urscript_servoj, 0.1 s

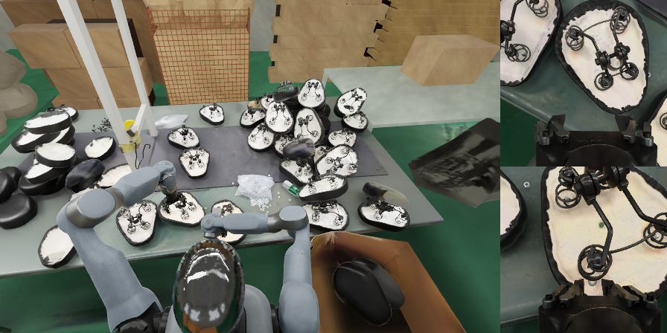R joints 22 79 -72 90 152 2 77, 486 55 66, 31 -4 -95, -12 -99 0, 25. L joints 109 61 -57 -80 154 28 -58, 554 273 223, 4 3 -100, 57 -82 0, 75. Camera -128 -61 1224, 70 -4 -71, -3 -100 2
servoj([0.3862, 1.3786, -1.2548, 1.5721, 2.6564, 0.0356, 1.3402]) # right
rq_move(194) # right
servoj([1.9041, 1.0700, -0.9959, -1.3967, 2.6836, 0.4967, -1.0083]) # left
rq_move(71) # left

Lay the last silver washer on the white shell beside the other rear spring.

servoj([0.3940, 1.3756, -1.2483, 1.5865, 2.6631, 0.0389, 1.3529]) # right
rq_move(193) # right
rq_move(69) # left
